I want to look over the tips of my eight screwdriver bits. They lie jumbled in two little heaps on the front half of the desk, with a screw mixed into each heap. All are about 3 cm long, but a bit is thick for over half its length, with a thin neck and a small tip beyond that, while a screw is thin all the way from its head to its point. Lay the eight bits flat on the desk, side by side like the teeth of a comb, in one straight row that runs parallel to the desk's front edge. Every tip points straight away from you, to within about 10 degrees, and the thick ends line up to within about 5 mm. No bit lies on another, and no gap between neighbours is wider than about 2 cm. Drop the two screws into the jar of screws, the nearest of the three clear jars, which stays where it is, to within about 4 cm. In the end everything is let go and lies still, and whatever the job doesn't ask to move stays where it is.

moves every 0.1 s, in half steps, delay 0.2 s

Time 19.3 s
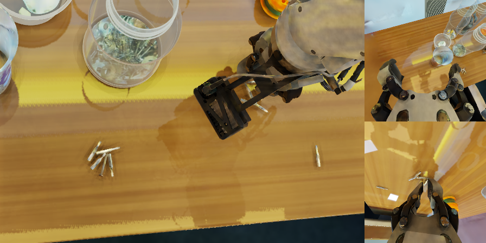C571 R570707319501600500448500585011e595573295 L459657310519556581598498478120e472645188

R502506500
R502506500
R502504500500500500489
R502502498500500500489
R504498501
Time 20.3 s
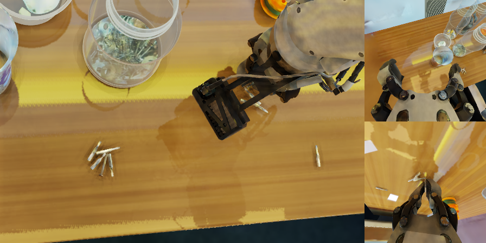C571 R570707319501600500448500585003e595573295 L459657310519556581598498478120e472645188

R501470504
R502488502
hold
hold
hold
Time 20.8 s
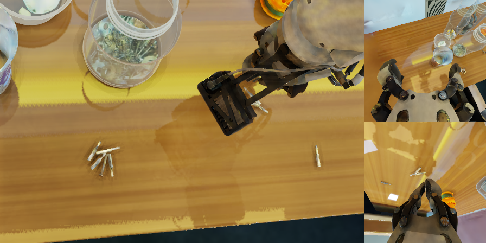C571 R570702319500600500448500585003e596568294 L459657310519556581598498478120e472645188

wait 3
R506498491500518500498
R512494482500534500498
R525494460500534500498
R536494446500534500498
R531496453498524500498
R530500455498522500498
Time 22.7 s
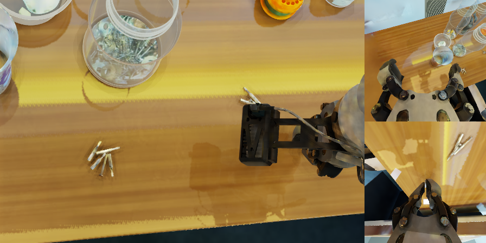C571 R587704296501600501512499599003e611566294 L459657310519556581598498478120e472645188

R499502494500562502498
R499502496498582502498
R497502495498594502498
R497502497500598502498
R494502499500598502498
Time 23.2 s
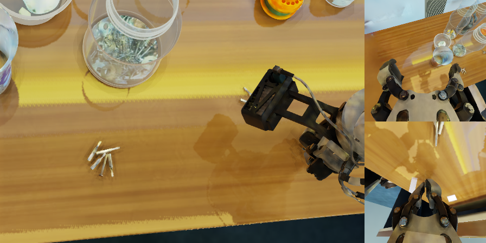C571 R588705295502600500563499578003e621571294 L459657310519556581598498478120e472645188

R495502497500586502498e554538487
R495502497500574502498e539530488
R498508500500538502498
R498514498500508502498
R500516500e476496509
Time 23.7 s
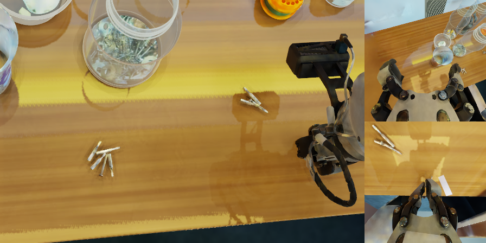C571 R589705295501600499599499512003e635579292 L459657310519556581598498478120e472645188

R500510502e471490510
R505508505
R503510505
R502508500
R502504498e489496504
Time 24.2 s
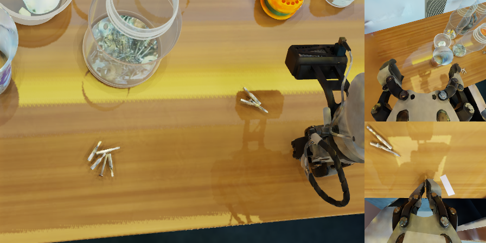C571 R589707295500600499599500510003e633580293 L459657310519556581598498478120e472645188

Re489496504
hold
hold
hold
R502502500500500500514
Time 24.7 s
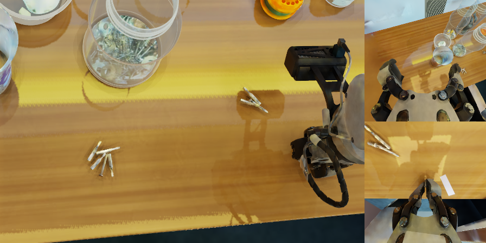C571 R589708295500600499599500510003e632580293 L459657310519556581598498478120e472645188

R500502500500500500507
hold
R496502499
hold
R500500500
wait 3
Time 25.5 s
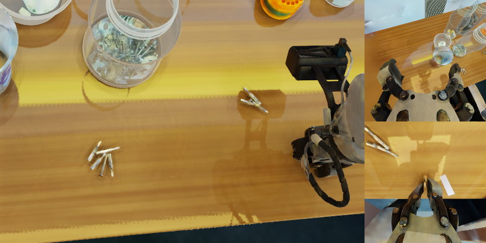C571 R589708295500600499599500510008e632579293 L459657310519556581598498478120e472645188

hold
R500494500
R500488500
R500478500
R500474500e492472498
R492474508500486498500e475464503
R486476517500470498500
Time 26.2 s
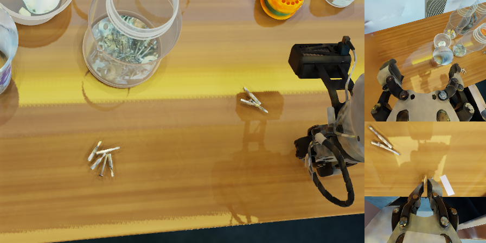C571 R589705295500600499599500510008e631577293 L459657310519556581598498478120e472645188

R468476532500470500500
R459478548502476498500
R452480553502478498500
R457488546502480500500
R465496539502482500500
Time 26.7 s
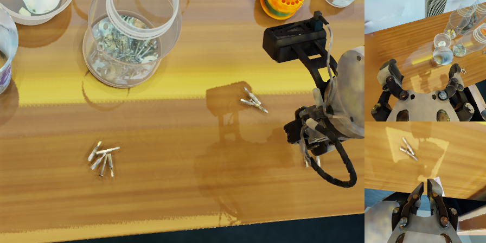C571 R582700301501600498595500531008e623570294 L459657310519556581598498478120e472645188

R471498530500486500500
R475500523500490500500
R480500518500492500500
R483500513500492500500
R488500510
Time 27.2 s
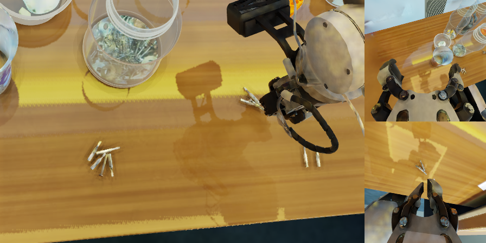C571 R575699310501600499590500544008e614569295 L459657310519556581598498478120e472645188

R490502508500492500500
R490504508500488500500
R490504508500486500500
R492504508500486500500
R494504507500488498500e476496499
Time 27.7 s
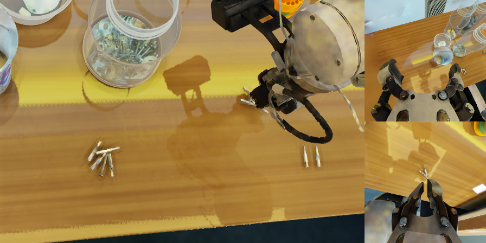C571 R572699312500600499586500551008e611570295 L459657310519556581598498478120e472645188

R497502503500494498500e482496500
hold
hold
hold
hold
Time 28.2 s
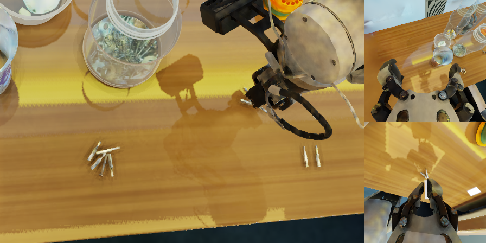C571 R570699313501600499582500557008e608570296 L459657310519556581598498478120e472645188

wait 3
R497508505
R495518513
R493524513500502500500
R494526511
R495528505
R498528502498502500500
R500522498
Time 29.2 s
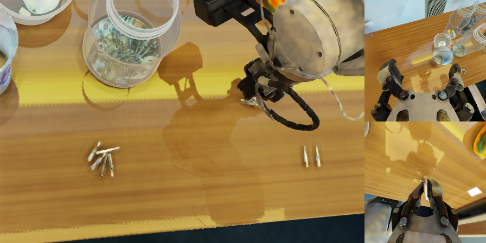C571 R569704317501600500583499556008e606574296 L459657310519556581598498478120e472645188

R500514498e484504501
R499510496e482500498
R500508500
R500506500
R500506498
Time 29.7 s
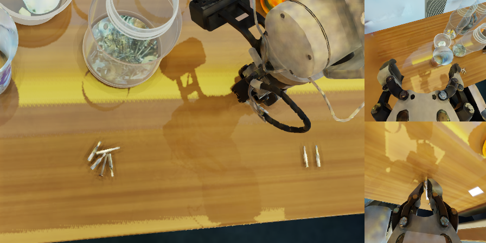C571 R569708317502600499583499555008e603577297 L459657310519556581598498478120e472645188

R498504498500500502492
R498502498500500502492
Re484494499
Re482492498
R502496498
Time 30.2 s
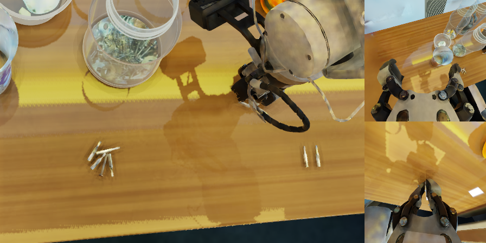C571 R569708317501600499584500555003e602577297 L459657310519556581598498478120e472645188

R502490498
R500472500
R498456500
R496468501
R496488501
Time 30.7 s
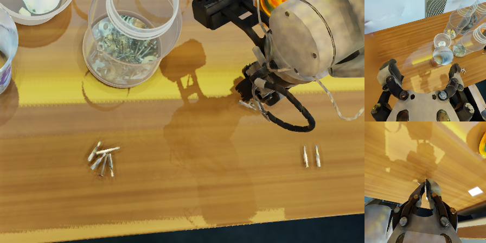C571 R570705316501600499583499555003e601574296 L459657310519556581598498478120e472645188

hold
hold
R507496487500514500498
R513492476500528500498
R527492459500528502498
R536494446500524502498
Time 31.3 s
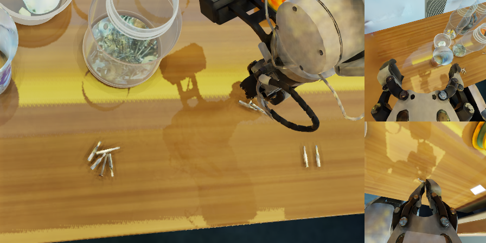C571 R571702315502600500587499549003e603570295 L459657310519556581598498478120e472645188

R537498443498522500498
R534504448498520500498
R530508455500518502498
R529510461500518502498
R524510464498514500498
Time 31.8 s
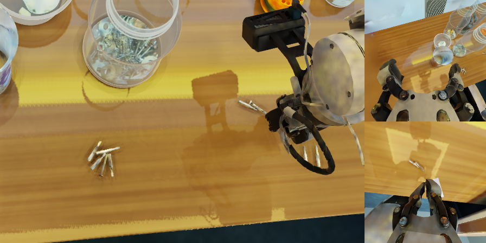C571 R579702303501600500595499530003e612569295 L459657310519556581598498478120e472645188

R513506478498508500498
R509508486498514500498
R511510486500522500498
R508510483500520502498
R503506488500510502498
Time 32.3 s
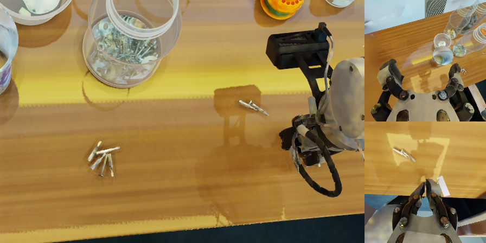C571 R584704297501600499599499517003e618571295 L459657310519556581598498478120e472645188

R501508496
R498510498e485504503
R498514500e481504504
R502510502
R502510500
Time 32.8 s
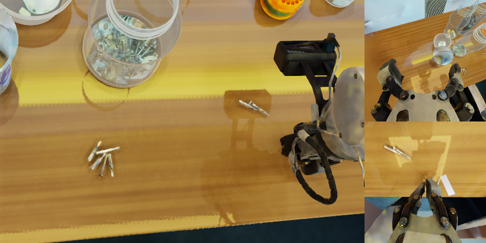C571 R584706295500600499599500510003e619573295 L459657310519556581598498478120e472645188

R502510500
R502506500
hold
hold
hold
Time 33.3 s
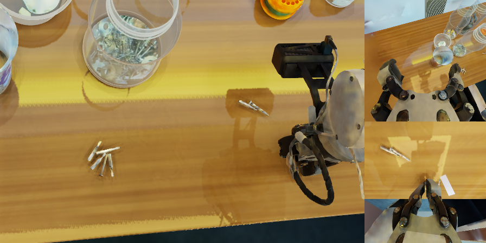C571 R585708295500600499599500510003e618574296 L459657310519556581598498478120e472645188

R499500506
R500498508
R499500506
R499502504
R500502502500500500514
R500500500500500500507
hold
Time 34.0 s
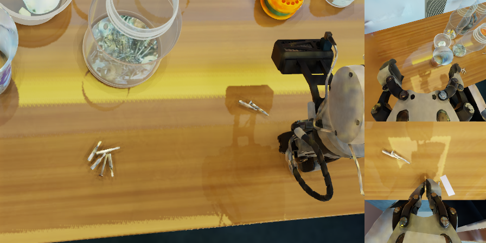C571 R585708297500600499599500510004e618574296 L459657310519556581598498478120e472645188

hold
hold
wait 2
R500494498
R500488500
R500480500e493476496
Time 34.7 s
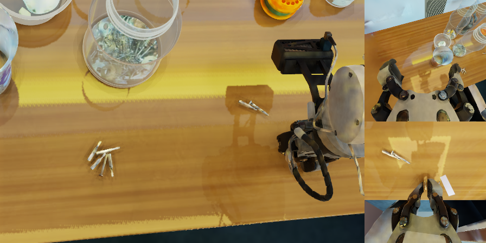C571 R585708297500600499599500510009e617573296 L459657310519556581598498478120e472645188

R500474500e493472494
R502484500500468500500
R502494500500436500500
R504498501500412498500
R504498501501398496500
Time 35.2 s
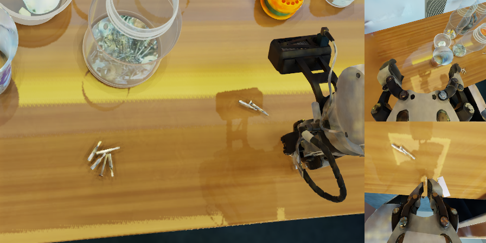C571 R584704297500600499596501527009e614568295 L459657310519556581598498478120e472645188

R506500501501394496500
R506500501500394498500
R508500502500394498500
R505498503502394498500
R506498501503408497500e473496492
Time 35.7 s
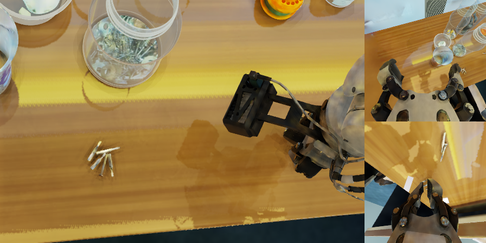C571 R582704296500600500533500594009e597564293 L459657310519556581598498478120e472645188

R506500501501422496500e494498499
R484494499500444500500
R470490498500458500500
R448486495500466502500e501492496
R431484495500472502500e512494503
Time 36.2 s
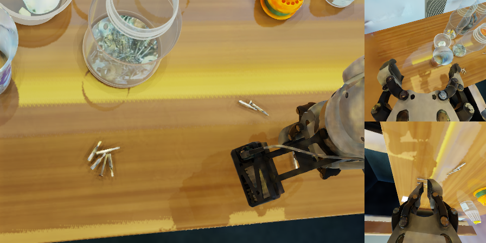C571 R581703295501600501462500592009e589562290 L459657310519556581598498478120e472645188

R421482497499476504500
R421486497502476502500
R423490498502474500500e494508501
R421492495502474500500e505516507
R442496495499486504500
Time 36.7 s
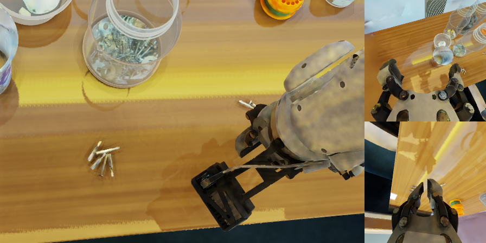C571 R565700294502600501439500580009e585561289 L459657310519556581598498478120e472645188

R442498494499484504500
R433498496500478502500e494522507
R420496493500474502500e498530510
R444498494499486504500
R444500494500484502500
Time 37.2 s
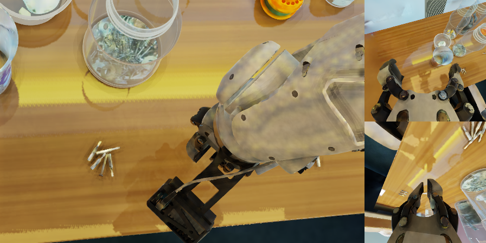C571 R550698292502600501425500566009e584565290 L459657310519556581598498478120e472645188

R434502494500478500500e489534506
R420500493502476502500e490542508
R442502492499486504500
R452502494500486502500
R456502497500484500500e493530503
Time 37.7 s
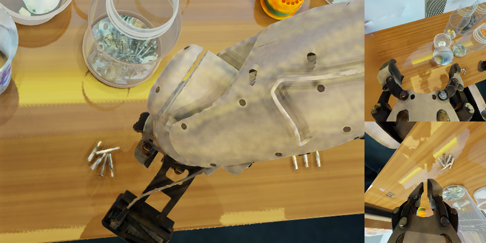C571 R535698291501600502415500552009e581572291 L459657310519556581598498478120e472645188

R454502494500484502500e499534506
R460502493497488503500
R468502495500490502500
R474502496500492502500
R484500497e505518505
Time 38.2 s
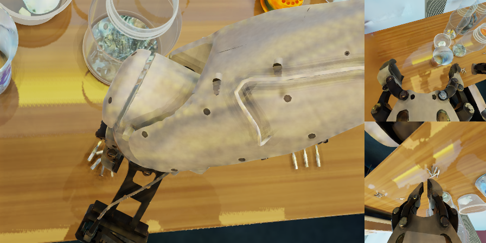C571 R526699290501600502408500540009e579577290 L459657310519556581598498478120e472645188

R486500499500492500500e507518506
R484502499500488502500
R482502498500486502500
R484500499500484500500
R484500499500486500500
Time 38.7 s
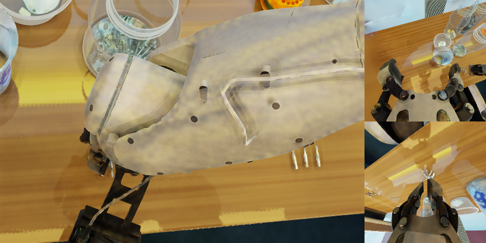C571 R522699289500600502405500531009e578580290 L459657310519556581598498478120e472645188

R488500497500492502500
R494500499
hold
hold
hold
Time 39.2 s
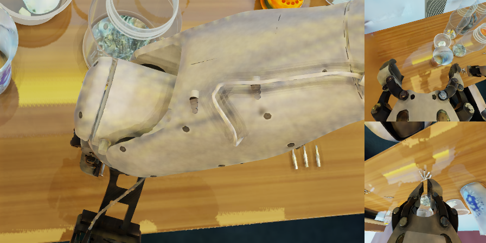C571 R520699289500600502403500523009e576581290 L459657310519556581598498478120e472645188

R498508491
R498518483
R500524480500498500500
R502526480
R501526486500496498500
R502526492
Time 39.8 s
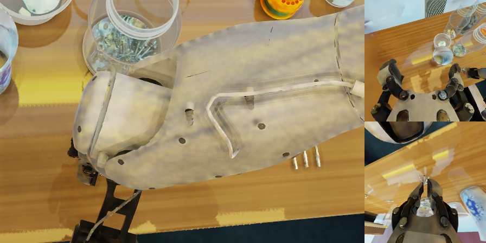C571 R519703286499600501403499523009e576583289 L459657310519556581598498478120e472645188

R500520498
R500514500
R500510502
R500508502
R500506502
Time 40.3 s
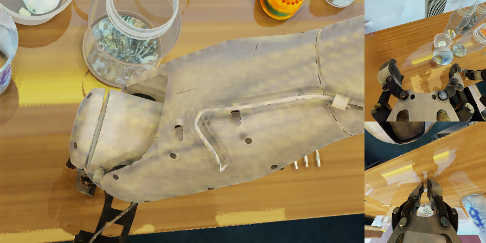C571 R520707284500600501402500521009e574587289 L459657310519556581598498478120e472645188

R500504502
R500502502500500500491
R500502502500500500491
hold
hold
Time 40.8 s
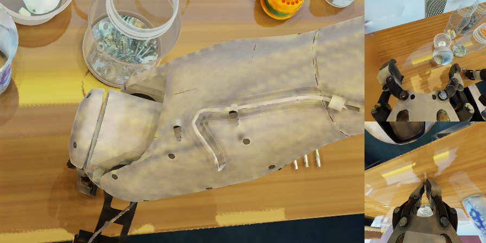C571 R519708284500600501402500521004e574587289 L459657310519556581598498478120e472645188

R502494500
R502490500
R500472500
R498456502
R497468503
R499486504
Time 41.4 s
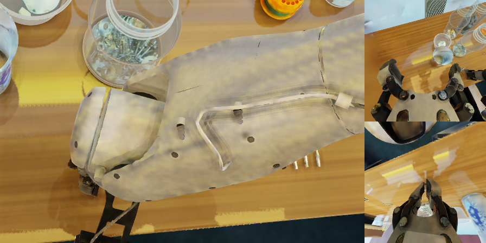C571 R520705284500600501402500521004e574586289 L459657310519556581598498478120e472645188

hold
hold
hold
R500484502502500502497
R499472504
R499438514505500507497
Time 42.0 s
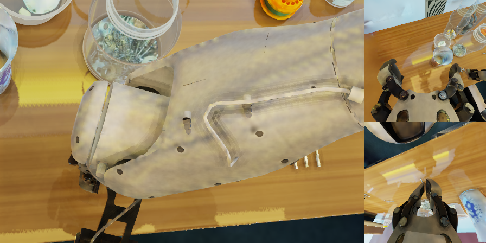C571 R520702285500600502402499521004e576581289 L459657310519556581598498478120e472645188

R502410521508500510497
R503396531512500511497
R503394535512500513497
R503396542512500513497e561434501
R504398546512500513497e561440495
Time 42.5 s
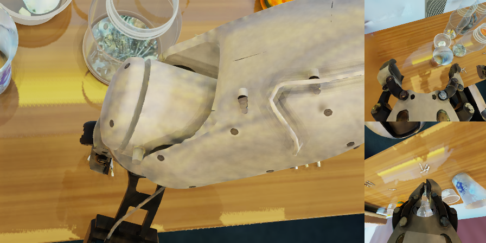C571 R520683289493599507403491521004e583568290 L459657310519556581598498478120e472645188

R504406556510500512497
R506410567510500510497
R507436573510500510497
R507460571508500510497
R510474566507502508497e515476489
